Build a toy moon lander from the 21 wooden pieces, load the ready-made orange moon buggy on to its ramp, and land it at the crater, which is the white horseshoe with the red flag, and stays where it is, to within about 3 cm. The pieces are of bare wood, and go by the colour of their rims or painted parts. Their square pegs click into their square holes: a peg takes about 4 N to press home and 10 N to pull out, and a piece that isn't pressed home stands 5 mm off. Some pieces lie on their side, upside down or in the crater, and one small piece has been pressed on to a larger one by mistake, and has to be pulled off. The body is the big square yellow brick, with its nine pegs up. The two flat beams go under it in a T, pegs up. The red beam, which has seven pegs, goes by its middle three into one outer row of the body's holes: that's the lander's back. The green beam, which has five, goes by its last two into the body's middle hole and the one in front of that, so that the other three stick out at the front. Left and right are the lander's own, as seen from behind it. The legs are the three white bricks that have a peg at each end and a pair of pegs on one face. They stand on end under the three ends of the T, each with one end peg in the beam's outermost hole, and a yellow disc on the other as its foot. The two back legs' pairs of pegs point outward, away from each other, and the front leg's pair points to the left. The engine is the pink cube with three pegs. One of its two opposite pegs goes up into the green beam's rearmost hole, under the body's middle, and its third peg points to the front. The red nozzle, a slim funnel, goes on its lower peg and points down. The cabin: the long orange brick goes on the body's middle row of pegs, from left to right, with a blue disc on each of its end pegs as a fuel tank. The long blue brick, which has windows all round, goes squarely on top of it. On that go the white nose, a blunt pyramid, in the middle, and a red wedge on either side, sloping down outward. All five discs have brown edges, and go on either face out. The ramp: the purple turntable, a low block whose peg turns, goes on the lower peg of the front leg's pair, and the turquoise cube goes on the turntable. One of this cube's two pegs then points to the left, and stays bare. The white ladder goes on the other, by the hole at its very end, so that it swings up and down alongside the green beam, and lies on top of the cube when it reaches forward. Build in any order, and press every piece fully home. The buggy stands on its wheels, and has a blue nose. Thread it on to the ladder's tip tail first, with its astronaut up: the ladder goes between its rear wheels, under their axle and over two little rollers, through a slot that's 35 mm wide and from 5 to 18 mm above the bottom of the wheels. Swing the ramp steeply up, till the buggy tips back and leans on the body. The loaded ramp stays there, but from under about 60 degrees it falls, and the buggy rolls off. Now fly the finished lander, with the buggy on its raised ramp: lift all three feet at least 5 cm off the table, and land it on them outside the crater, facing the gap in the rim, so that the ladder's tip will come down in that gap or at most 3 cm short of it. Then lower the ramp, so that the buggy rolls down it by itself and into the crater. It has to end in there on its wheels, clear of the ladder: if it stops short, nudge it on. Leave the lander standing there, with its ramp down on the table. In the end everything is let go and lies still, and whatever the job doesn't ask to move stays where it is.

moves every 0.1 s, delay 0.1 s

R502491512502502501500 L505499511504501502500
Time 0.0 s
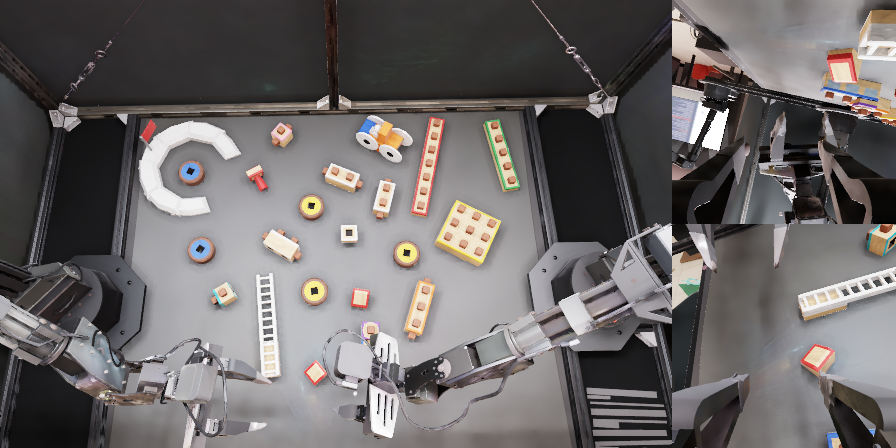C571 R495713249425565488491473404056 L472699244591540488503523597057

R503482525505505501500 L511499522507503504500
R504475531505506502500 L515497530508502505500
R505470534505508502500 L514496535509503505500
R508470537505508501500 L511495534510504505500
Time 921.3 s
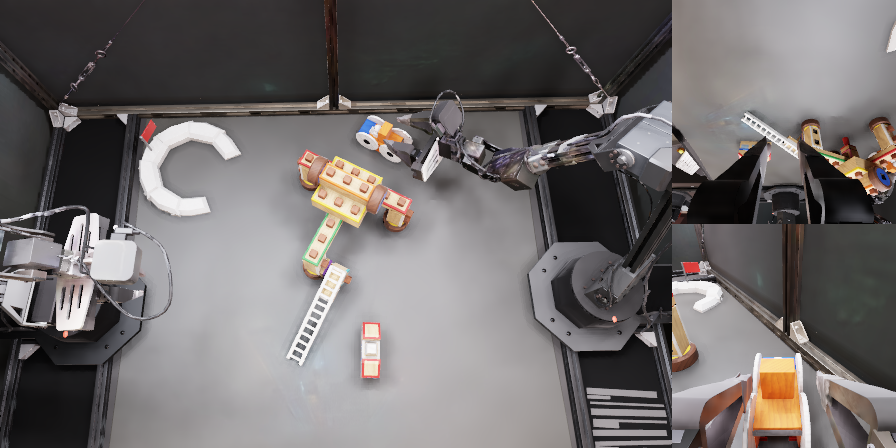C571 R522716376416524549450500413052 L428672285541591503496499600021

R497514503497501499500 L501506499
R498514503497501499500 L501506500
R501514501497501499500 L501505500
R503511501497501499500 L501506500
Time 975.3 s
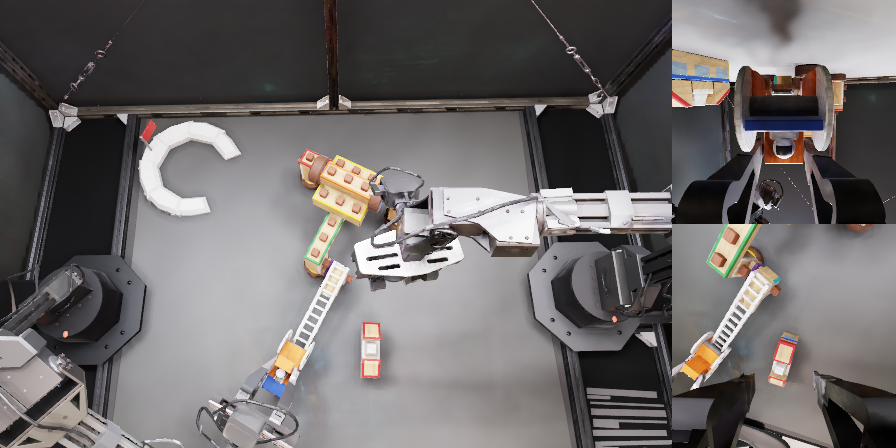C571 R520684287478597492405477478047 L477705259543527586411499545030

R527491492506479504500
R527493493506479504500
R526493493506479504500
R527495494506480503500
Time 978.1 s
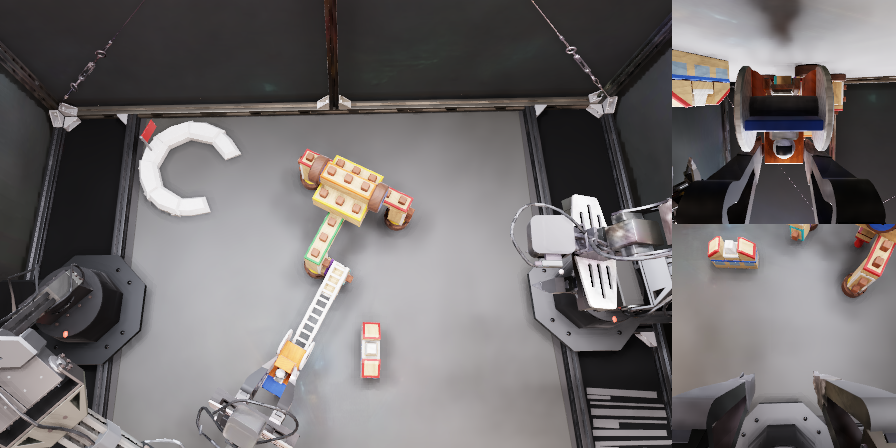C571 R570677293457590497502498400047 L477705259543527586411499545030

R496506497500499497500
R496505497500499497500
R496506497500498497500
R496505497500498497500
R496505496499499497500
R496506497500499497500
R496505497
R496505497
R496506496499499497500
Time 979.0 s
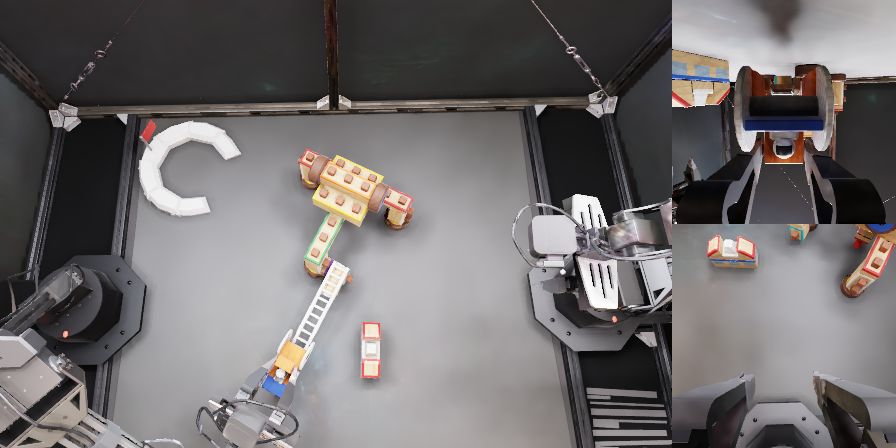C571 R570677293457590497502498400047 L477705259543527586411499545030

R495505496499499497500
R495505496499499497500
R495505497499499497500 L503496502
R496505497500499497500 L507491503499499499490
R495505497 L510487506497498499490
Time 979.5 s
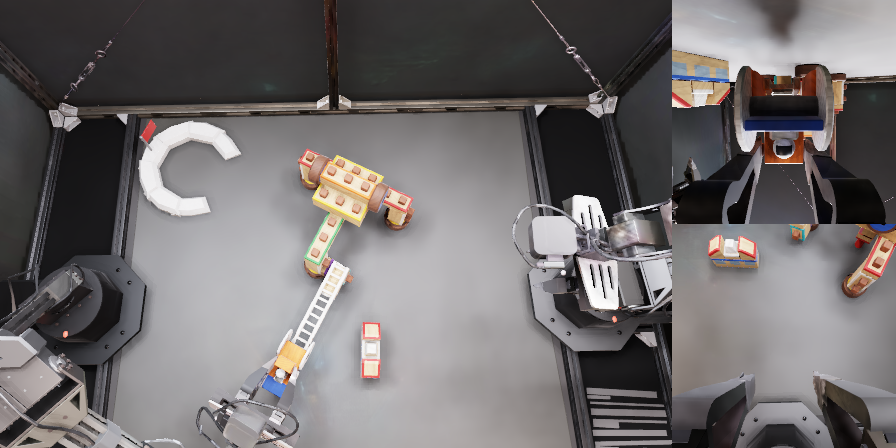C571 R570677293457590497503498400047 L477705259543526586411498545030

R495505497500498497500 L511484509497498499490
R496506497499499497500 L511482511494499500490
R495505497499499497500 L511482512492499501490
R495505497500499497500 L512479514491499502490
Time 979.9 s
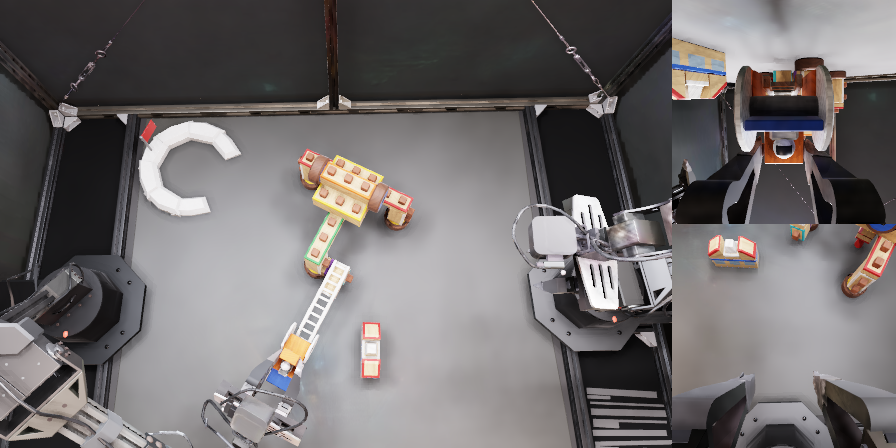C571 R570677293457590497503498400047 L479702262541529587410498543030

R495505497500499497500 L511480516491500503490
R496505497500499497500 L512480517490500503490
R495505497499499497500 L514482520489500503490
R496506497500499497500 L514484521488500503490
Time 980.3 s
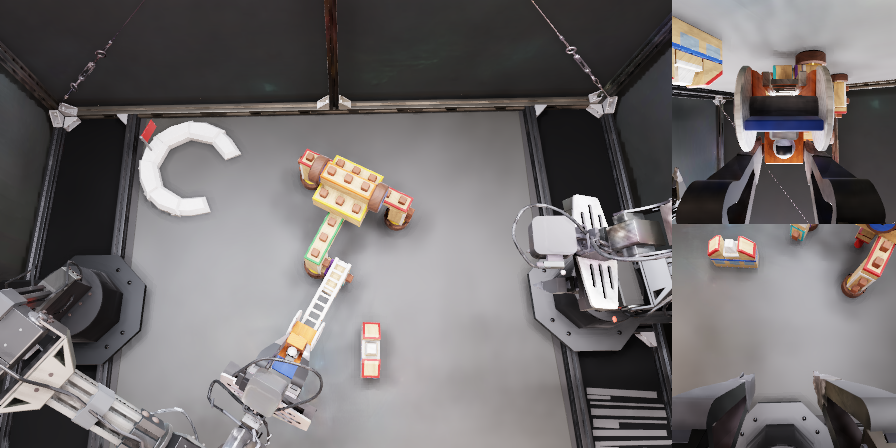C571 R570677293457590497503498400047 L483696268539540583410498543030

R495505497 L515484522488500503490
R495505497500499497500 L515484521488500503490
R495505497499499497500 L516486521488500503490
R495505496499499497500 L516487521488500503490
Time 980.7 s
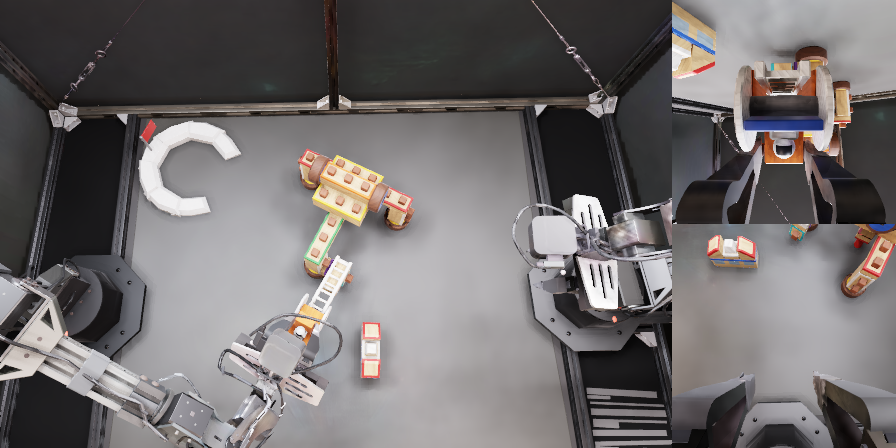C571 R570677293457590497503498400047 L487693276536553577410497544030

R495505497499499497500 L516488522488500503490
R496505497500499497500 L515487522488499503490
R495505497 L516488522488499503490
R496505497500499497500 L516489521488499502490
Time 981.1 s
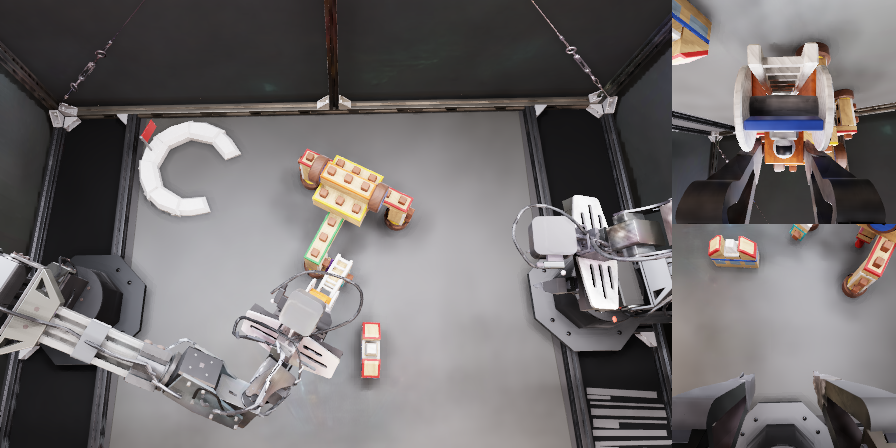C571 R570677293457590497503498400047 L490691283532564570410497544030

R495505497499499497500 L515490520488500502490
R496505496499499497500 L514494519488499503490
R495505497 L515496519489499504490
R495505497500499497500 L514498517489499504490
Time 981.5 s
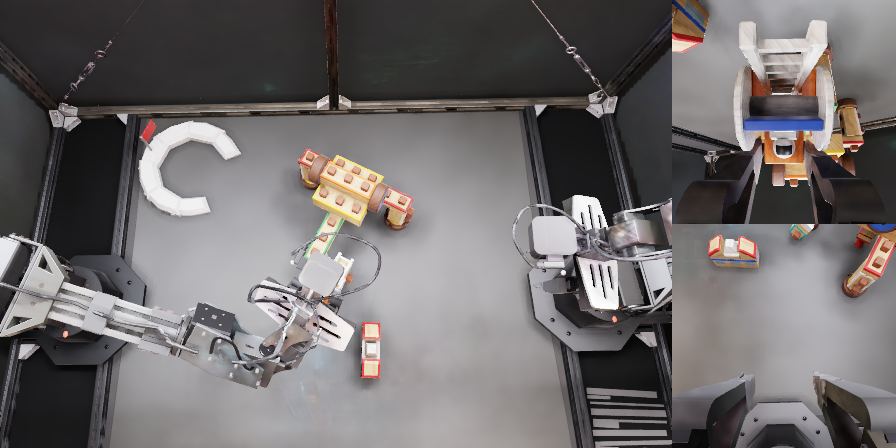C571 R570677293457590497503498400047 L494690291527576560410497544030

R495505497500499497500 L514499518489499504490
R495505497500499497500 L514499517489499504490
R495504497 L513499517489499504490
R495505497499499497500 L513499516489499504490
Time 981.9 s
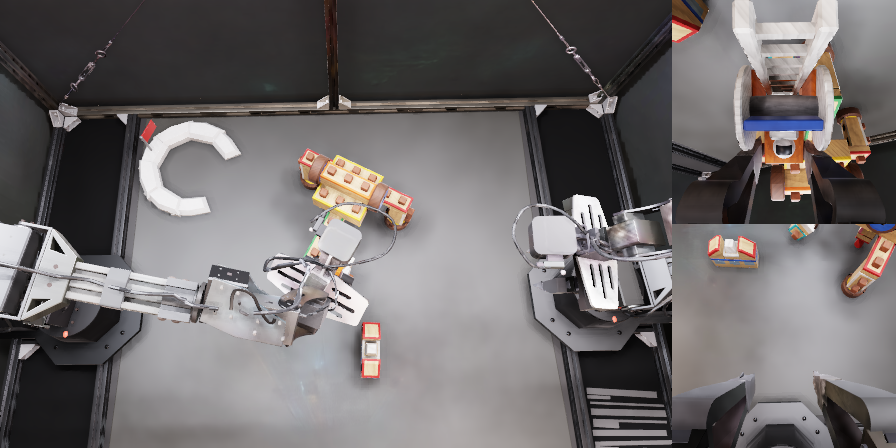C571 R570677293457590497503498400047 L497690296522584551411496545030

R496505497499499497500 L513498517489499503490
R495505498500499497500 L512500517489499503490
R495505497500499497500 L512500514489499503490
R496505498500499497500 L511500514489498503490
